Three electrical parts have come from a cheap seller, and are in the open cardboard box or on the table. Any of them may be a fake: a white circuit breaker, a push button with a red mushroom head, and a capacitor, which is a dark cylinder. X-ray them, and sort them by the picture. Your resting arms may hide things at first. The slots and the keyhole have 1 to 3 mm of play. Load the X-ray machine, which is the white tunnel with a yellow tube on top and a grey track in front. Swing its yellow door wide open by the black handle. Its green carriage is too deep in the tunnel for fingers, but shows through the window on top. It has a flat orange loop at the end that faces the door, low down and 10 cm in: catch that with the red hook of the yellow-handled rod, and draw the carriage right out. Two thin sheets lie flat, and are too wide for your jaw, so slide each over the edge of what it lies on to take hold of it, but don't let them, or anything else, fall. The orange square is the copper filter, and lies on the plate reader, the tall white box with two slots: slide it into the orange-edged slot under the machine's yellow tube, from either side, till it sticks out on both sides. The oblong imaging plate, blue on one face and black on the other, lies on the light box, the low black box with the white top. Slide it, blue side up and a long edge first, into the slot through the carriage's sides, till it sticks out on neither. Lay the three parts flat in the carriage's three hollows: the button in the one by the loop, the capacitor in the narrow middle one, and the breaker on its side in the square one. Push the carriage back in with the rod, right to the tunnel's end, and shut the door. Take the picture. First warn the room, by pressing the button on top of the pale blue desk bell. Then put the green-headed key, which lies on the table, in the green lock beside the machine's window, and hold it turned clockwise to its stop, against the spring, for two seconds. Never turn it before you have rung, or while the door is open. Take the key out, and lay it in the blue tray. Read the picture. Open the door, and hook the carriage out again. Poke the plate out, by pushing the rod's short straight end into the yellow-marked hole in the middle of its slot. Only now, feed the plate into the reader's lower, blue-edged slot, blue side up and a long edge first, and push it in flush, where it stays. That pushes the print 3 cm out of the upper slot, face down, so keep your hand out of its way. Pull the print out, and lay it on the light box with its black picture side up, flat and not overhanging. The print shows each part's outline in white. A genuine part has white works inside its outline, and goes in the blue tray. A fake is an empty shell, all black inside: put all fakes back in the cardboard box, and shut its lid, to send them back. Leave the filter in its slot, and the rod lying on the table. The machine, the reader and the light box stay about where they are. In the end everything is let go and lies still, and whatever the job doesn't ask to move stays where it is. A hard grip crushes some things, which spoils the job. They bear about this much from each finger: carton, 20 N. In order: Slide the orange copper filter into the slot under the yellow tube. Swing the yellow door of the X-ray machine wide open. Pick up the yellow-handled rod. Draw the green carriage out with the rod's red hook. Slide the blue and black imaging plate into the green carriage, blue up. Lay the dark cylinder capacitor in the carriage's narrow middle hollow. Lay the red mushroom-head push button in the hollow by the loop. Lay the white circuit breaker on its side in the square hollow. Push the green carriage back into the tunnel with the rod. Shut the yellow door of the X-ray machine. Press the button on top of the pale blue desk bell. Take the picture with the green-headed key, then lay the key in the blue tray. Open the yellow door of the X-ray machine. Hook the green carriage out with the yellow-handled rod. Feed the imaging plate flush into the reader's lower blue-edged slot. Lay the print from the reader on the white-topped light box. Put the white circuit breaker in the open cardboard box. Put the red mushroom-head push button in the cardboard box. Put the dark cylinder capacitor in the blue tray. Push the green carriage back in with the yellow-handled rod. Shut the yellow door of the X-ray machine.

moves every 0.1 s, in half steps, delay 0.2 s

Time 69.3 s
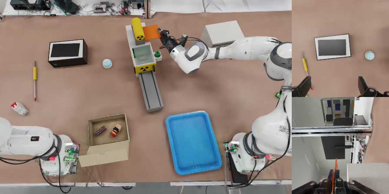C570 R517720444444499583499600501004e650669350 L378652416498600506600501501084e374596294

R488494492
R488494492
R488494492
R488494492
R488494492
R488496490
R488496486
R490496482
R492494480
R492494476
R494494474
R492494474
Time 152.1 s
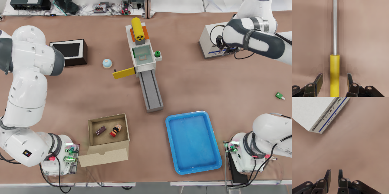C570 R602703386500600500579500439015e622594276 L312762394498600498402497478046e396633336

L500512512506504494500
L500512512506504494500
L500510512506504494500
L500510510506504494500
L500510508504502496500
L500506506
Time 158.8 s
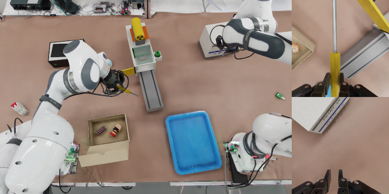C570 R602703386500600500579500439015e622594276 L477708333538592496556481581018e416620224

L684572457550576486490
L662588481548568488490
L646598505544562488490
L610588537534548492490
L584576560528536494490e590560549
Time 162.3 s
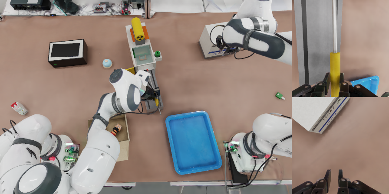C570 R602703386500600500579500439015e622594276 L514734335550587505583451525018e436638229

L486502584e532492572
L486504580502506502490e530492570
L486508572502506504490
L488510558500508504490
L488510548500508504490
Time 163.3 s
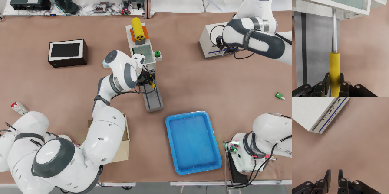C570 R602703386500600500579500439015e622594276 L510732358551586506582449527018e443638245

L492512506502508506490
L492514502502508506490
L492514502500508506490
L492514502500508506490e500490518
L494510504500506504490
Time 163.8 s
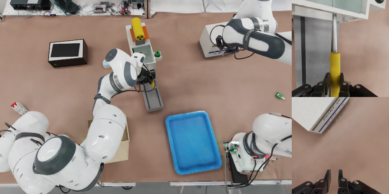C570 R602703386500600500579500439015e622594276 L509733358551586506582449526018e444639246

L498504504
hold
L502496498
L502496494
L502496494
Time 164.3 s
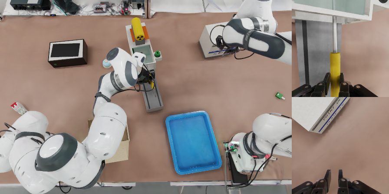C570 R602703386500600500579500439015e622594276 L508734360549587505584451523018e444638248

L500498496
hold
L496500502
L494502502
L494504502
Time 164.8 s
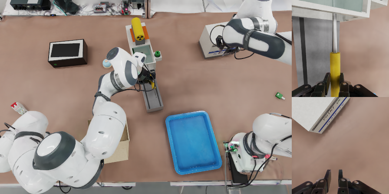C570 R602703386500600500579500439015e622594276 L509734359550587504584451523018e444637248

L494504500
L496502500
hold
hold
hold
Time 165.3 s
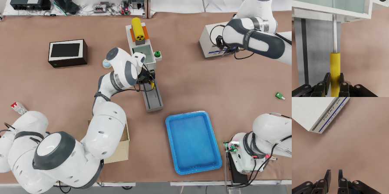C570 R602703386500600500579500439015e622594276 L509734359550587504584451524018e444637248

hold
L500500500
L500502502
L500506504
L498510506
L498516506
L500520508
L502524508
L504524508
L506522510
L508520510
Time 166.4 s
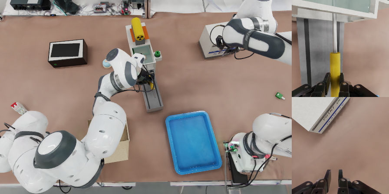C570 R602703386500600500579500439015e622594276 L507737359549587503585452523018e444637249

L510516510
L510516512
L510512512
L510508514
L510506514
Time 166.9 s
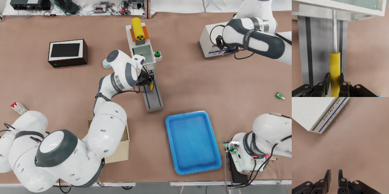C570 R602703386500600500579500439015e622594276 L507739358548587503585452523018e444638249

L510506514
L510506514
L508508512
L506508508
L504508502
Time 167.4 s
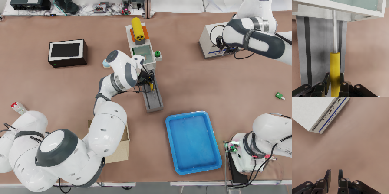C570 R602703386500600500579500439015e622594276 L508739359550586503584450524018e445638250

L504508494
L504508484
L506506474
L506504466
L508504452
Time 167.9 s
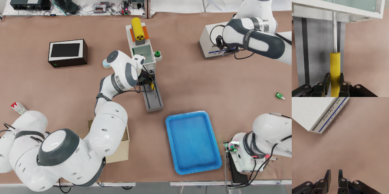C570 R602703386500600500579500439015e622594276 L509739359551586504583450524018e445639249

L506504444
L506502428e474484448
L509500412e468480440
L513498398
L515494388
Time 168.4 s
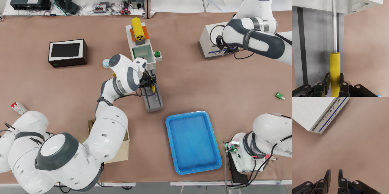C570 R602703386500600500579500439015e622594276 L511741354549587505584451521018e443639245

L515492384494498500490
L513490384494498498490
L511488386492498498490
L511486386492498496490e444452452
L511484386492498496490e442448458
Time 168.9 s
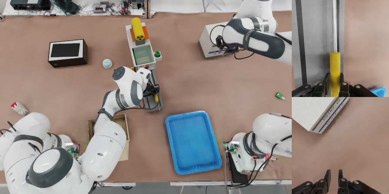C570 R602703386500600500579500439015e622594276 L515742339548587507585452521018e439638234

L511482386490498496490
L509482384490498496490
L509484382488498496490
L509484382490498496490
L507486384490498496490
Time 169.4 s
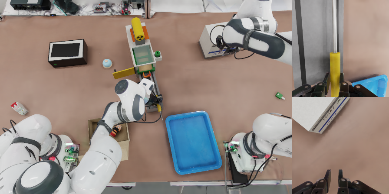C570 R602703386500600500579500439015e622594276 L518742324548587508585451520018e432637226

L507486384490498496490e440438486
L507486386490498498490e440432494
L507486384488498498490
L507484384488498498490
L505486382488500500490
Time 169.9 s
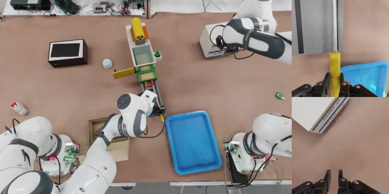C570 R602703386500600500579500439015e622594276 L522742309549587509584450520018e426634220

L503488384488500500490e448428518
L501490384490502502490e452424526
L501488384488500502490
L505482388486502502490
L507480394486500502490e464426542
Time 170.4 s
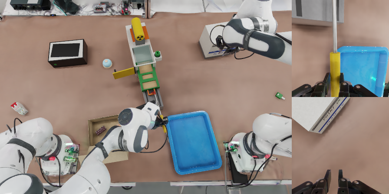C570 R602703386500600500579500439015e622594276 L525742294550586510584449521018e420630218

L505482408488500502490e472430548
L502484418490500502490
L502482430488502500490
L502482442488502500490e486442556
L500484452490502502490e490444558
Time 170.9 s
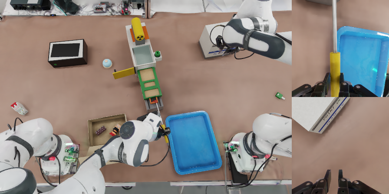C570 R602703386500600500579500439015e622594276 L527741282550586508584450521018e417624221

L500484458490500502490
L502480462488500500490
L500480466488500500490
L498484468490502500490
L496486470492502502490e490470530
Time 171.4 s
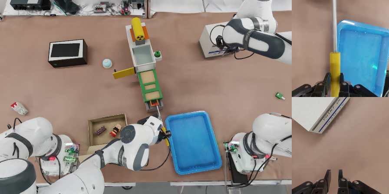C570 R602703386500600500579500439015e622594276 L527741279550586508584450522018e417620225

L496488472492502502490e490472528
L496488474492502500490
L496488482492500500490
L496492484494502500490
L496496484
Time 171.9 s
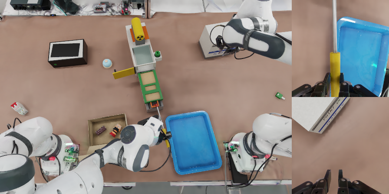C570 R602703386500600500579500439015e622594276 L527740278549587506584451523018e416618228

L496500484
L498504484
L500506484
L500506484
L500506484
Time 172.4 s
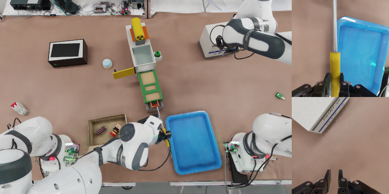C570 R602703386500600500579500439015e622594276 L527739278549587505584451524018e416615230

L500506484
L500506484
L500506484
L500504490
L498502494
L498500500
L498496506e502484526
L498498506e502486526
L498498506
L500494506
L498494506
L498490504
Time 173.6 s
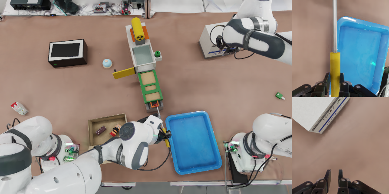C570 R602703386500600500579500439015e622594276 L527737278550587504584451524018e415613234

L498484504
L496472504e484476526
L492464510504498502490e478470532
L478470510504496510490
L464480508502494516490
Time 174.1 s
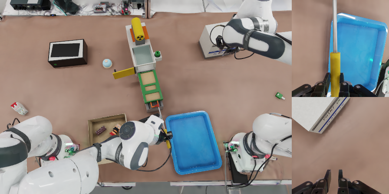C570 R602703386500600500579500439015e622594276 L528732275550587502584451522018e413610237

L438516490502494530490
L416552472502496544490e478500472
L398596455504498558490e504524452
L394624453506498566490
L408638467506500562490
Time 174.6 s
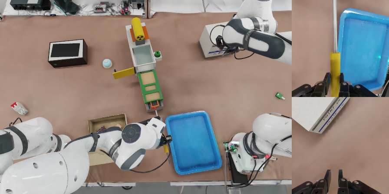C570 R602703386500600500579500439015e622594276 L520733266533594499592468523018e409606239

L428648490512500554490e576582432
L462640520516498538490e584588436
L484630538518496528490
L496608550516494518490
L502588552514494514490
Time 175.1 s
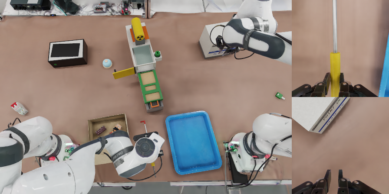C570 R602703386500600500579500439015e622594276 L506752254506600495598495519018e412610236

L502570548512492510490
L502558544510492508490
L500550544510492508490
L498548542508492506490
L498546544508492506490
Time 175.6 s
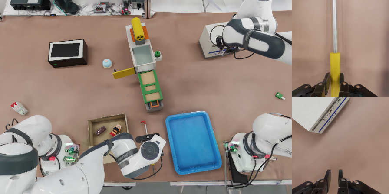C570 R602703386500600500579500439015e622594276 L506758255503600498598498518018e418615233

L496546544508492506490
L496546544508492506490
L494546544510494508490
L492544540510498508530
L490538534510500508530
L488530528508502506530
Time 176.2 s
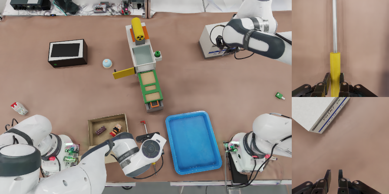C570 R602703386500600500579500439015e622594276 L507760257503600497597498522018e419617232

L488520520506502504521
L490510512504502502509
L492500502
L494494498
L496492494
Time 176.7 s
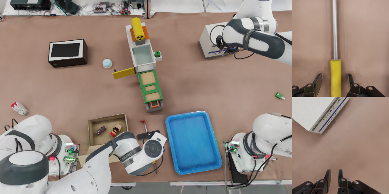C570 R602703386500600500579500439015e622594276 L506764261500600502598500522048e422621229

L496492494
L494494494
L494496494
L494496496
L492496498
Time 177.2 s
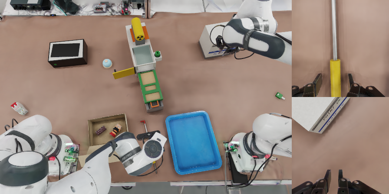C570 R602703386500600500579500439015e622594276 L506764261500600502598499521048e422621229

L494496500
L494496500
L494496498
L494496496
L496496496
L498498498
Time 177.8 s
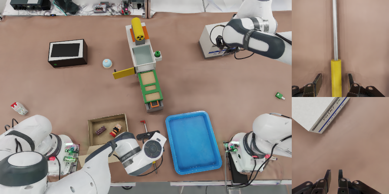C570 R602703386500600500579500439015e622594276 L506764261500600502598500522048e422621229

hold
hold
hold
hold
L502488502
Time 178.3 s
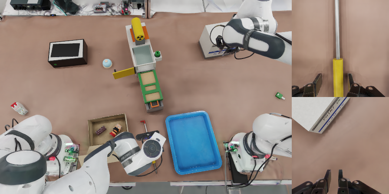C570 R602703386500600500579500439015e622594276 L505763260500600501598500522048e420619230

L502474502
L502438502
L498406502
L494372504e434418558
L490352504e422404582
L488344514
L486342522494496500500
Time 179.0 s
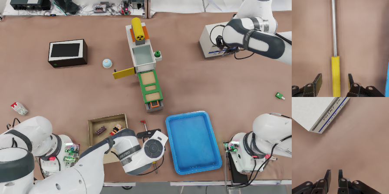C570 R602703386500600500579500439015e622594276 L507748262500600504598499520048e414612234

L484350542494496500500e419416640
L484360554e423428656
L488368568
L492370578492498498500
L494378582492498498500
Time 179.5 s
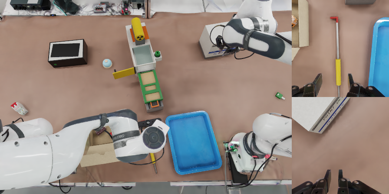C570 R602703386500600500579500439015e622594276 L504722272499600504598500521048e401599254

L500384578494498496500
L508402560
L514418544e468496552
L516440526e482498518
L518456522506496496500
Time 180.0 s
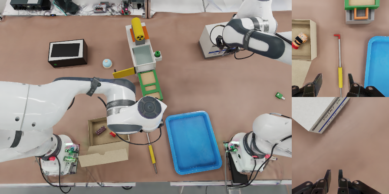C570 R602703386500600500579500439015e622594276 L501707285499600499598502521048e391594275

L520468516508498498500
L520474512508500500500
L520476512508500500500
L520476514508498498500
L518480514508498498500
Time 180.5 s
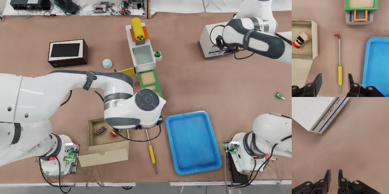C570 R602703386500600500579500439015e622594276 L501704286500600498598501521048e388594278

L514488514508498500500
L506498512506498502500
L504504508506498502500
L502506506
L502506502
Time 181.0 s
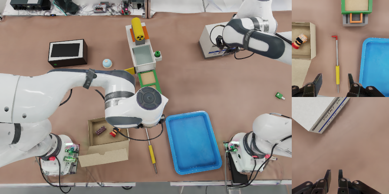C570 R602703386500600500579500439015e622594276 L503701288500600500598500521048e389594277

hold
hold
hold
hold
hold
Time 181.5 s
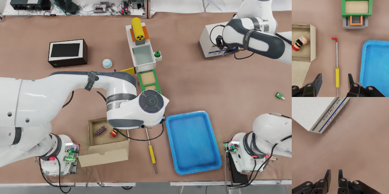C570 R602703386500600500579500439015e622594276 L503702288499600502598500522048e390594276

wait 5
L500498500e496500506
L500496510498498498500e496500506
L502494524500496498500e498500504
L502492540502492498500e500500502
L504488556504490498500e502500498
L504488572506488498500e506502494
L501488590510486500500e512502492
L499490606512484502500e520504488
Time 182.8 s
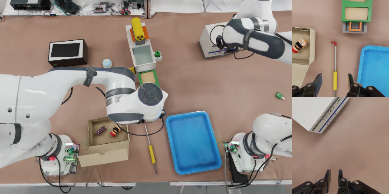C570 R602703386500600500579500439015e622594276 L503700296501600503596499527048e390594276

L495494620514482504500e528506484
L491498632516478506500e538508482
L485500644518478510500e546510482
L477504656518476512500e554512486
L467508664516474514500e558514494
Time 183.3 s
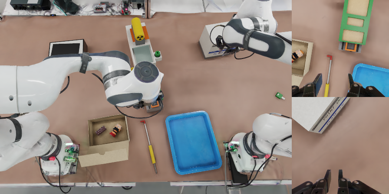C570 R602703386500600500579500439015e622594276 L502697317502600507591495540048e391594277

L455516668514474516500e562518504
L445522672512472518500e562520516
L435528674508472518500e564524528
L425534674506472518500e562526538
L413542673504472518500e560530550
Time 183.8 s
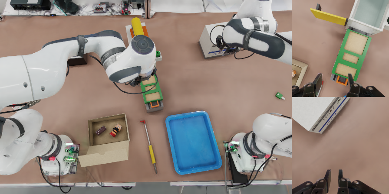C570 R602703386500600500579500439015e622594276 L493697349495599515581495558048e396596279

L401548669500472520500e554532562
L391554665496470518500e548536572
L381558661494470518500e540540582
L371562655492470516500e529542592
L361566647488470514500e517544598
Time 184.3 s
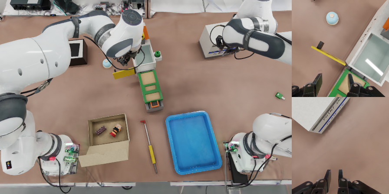C570 R602703386500600500579500439015e622594276 L473702381486598514566499575048e401600289

L355570637486470510500e503546602
L347572629484470508500e491546606
L343572619484470504500e477548606
L339572607482470502500e465550604
L337572595482470500500e453550602
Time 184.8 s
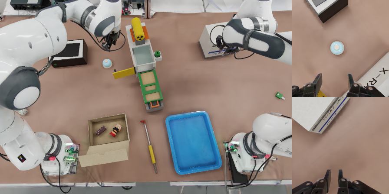C570 R602703386500600500579500439015e622594276 L443711408480598505546505588048e399606305

L337570585482472496500e443550596
L340568575484472494500e433550590
L344564565484474492500e428550582
L348560553484474490500e422548574
L354556545486476488500e420548566
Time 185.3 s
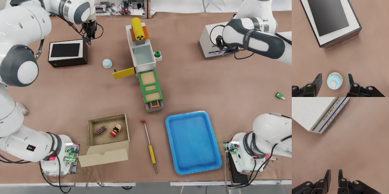C570 R602703386500600500579500439015e622594276 L409720425483598495525509596048e388611319

L362552537486476488500e420546558
L372548529488478488500e420544550
L384544521490480486500e424542542
L396542517490484486500e428540536
L410538511492486486500e436538530
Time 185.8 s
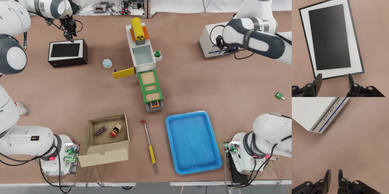C570 R602703386500600500579500439015e622594276 L380725433491599489507511599048e373616326

L424536508492490488500e442536526
L442534506492492490500e452532522
L460530502492496490500e462530520
L480528500492500492500e474526518
L496526498494502494500e484522516
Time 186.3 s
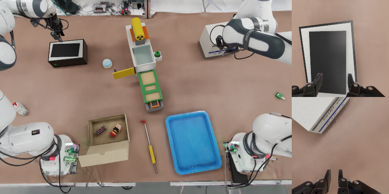C570 R602703386500600500579500439015e622594276 L363727435498599488496512599048e363619329

L506526498494504494500
L510526496494506496500
L510526496494506496500
L508526496494506496500
L506526496494506496500
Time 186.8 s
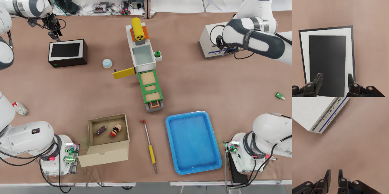C570 R602703386500600500579500439015e622594276 L361727435499599488495512599048e361620329

L504524496494504496500
L502518500496504498500
L500510502
L500500502
L502494500
